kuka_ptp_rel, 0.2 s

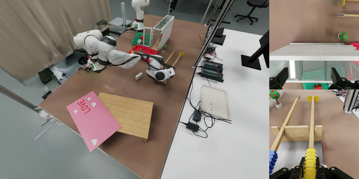R joints -33 77 56 -74 -3 133 -94, 753 -314 57, 6 78 -62, 100 -8 0, 24. L joints -48 2 22 -99 0 100 -22, 519 291 403, -1 1 -100, -4 -100 -1, 87. Camera 846 -1158 864, -30 51 -81, 87 48 -2

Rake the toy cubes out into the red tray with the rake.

R: PTP_REL {A1 -0.51, A2 -1.17, A3 0.45, A4 -0.56, A5 0.40, A6 -1.05, A7 0.96}
R: GRIP(0.0)
L: GRIP(87.6)
